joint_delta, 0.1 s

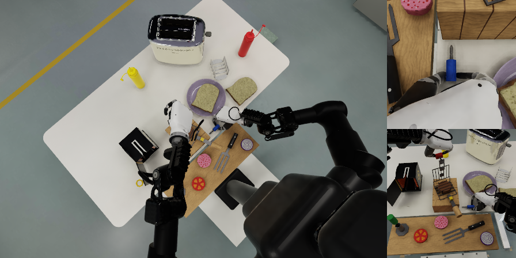R joints 36 -31 26 99 -92 2 -38, 395 -109 7, 1 60 -80, 100 -2 0, 15, tips -21 120 183, -23 160 203, -34 117 152, -55 123 145, -76 129 139. L joints -95 31 -6 -77 127 -14 -23, 506 34 260, 32 10 -94, 32 -95 1, 27, tips 20 132 171, 22 194 183, 30 145 130, 52 150 125, 74 154 119. Camera 347 99 953, 13 -12 -98, -71 -71 0

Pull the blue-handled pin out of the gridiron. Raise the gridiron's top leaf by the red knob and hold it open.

R500500500500500500500507t500500500 L500500500500500500500473t500500500i500500500
